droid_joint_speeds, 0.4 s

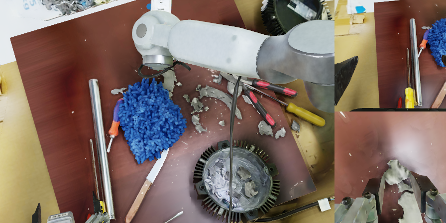R joints -7 85 -67 36 136 -14 49, 583 -90 15, 22 -11 -97, -42 -91 1, 33. L joints 114 -74 -30 -123 -10 14 -2, 308 213 209, 82 -12 -57, -15 -99 -1, 101. Camera 121 82 1194, 27 -11 -96, -37 -93 0

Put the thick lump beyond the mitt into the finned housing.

[0.10, -0.49, 0.01, 0.98, 0.03, 0.24, 0.35, 1.00, 0.00, 0.00, 0.00, 0.00, 0.00, 0.00, 0.00, 0.00]
